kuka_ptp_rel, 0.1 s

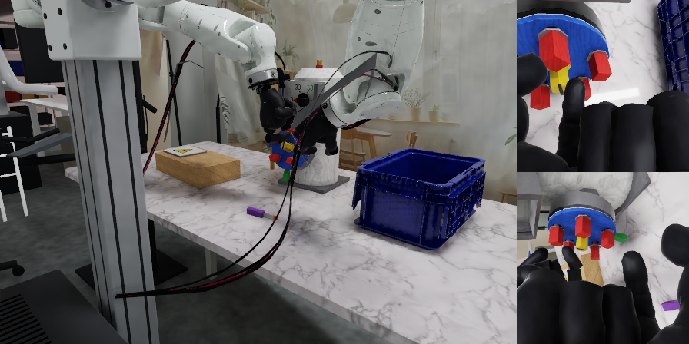R joints 24 -35 -67 -100 -97 18 -39, 425 -198 172, 57 4 -82, 6 -100 0, 23, tips -14 -141 196, -4 -165 189, -30 -138 94, -13 -136 83, 2 -128 80. L joints -4 -77 21 -86 120 -47 29, 484 -39 203, 83 27 -49, -23 -63 -74, 26, tips -33 149 185, -22 173 181, -29 139 86, -18 136 76, 1 130 70. Camera -291 -662 371, 70 65 -29, 68 -73 0

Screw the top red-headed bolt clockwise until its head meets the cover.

R: GRIP(25.8)
L: PTP_REL {A1 4.13, A2 5.20, A3 -2.60, A4 -3.13, A5 -1.59, A6 5.98, A7 -5.11}
L: GRIP(30.0)
